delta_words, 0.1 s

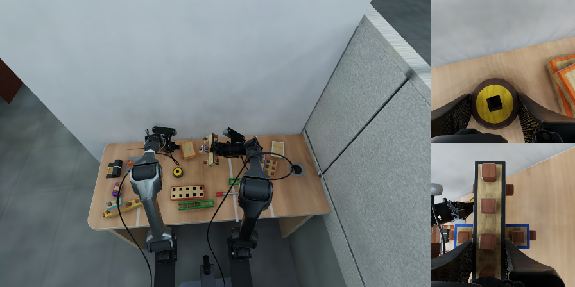R 2 894 561, -68 64 35, 70 71 7, 31. L -250 1003 648, 5 91 41, 99 0 -14, 51. Camera 1026, 0 83 56, 100 0 0

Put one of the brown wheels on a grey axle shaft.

R tipaway 0 close 31 L up 10 near 1 tipaway 0 close 41
